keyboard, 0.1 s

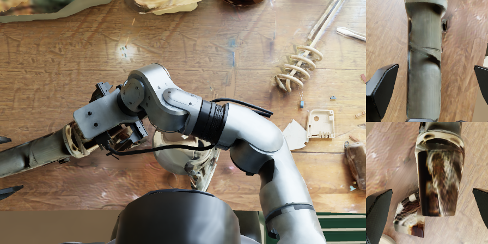R -133 777 74, -51 81 -29, -48 1 88, 81. L -302 782 5, 66 73 16, 30 -6 -95, 82. Camera 865, 1 99 10, 100 -1 0

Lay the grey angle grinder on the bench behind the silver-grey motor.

-
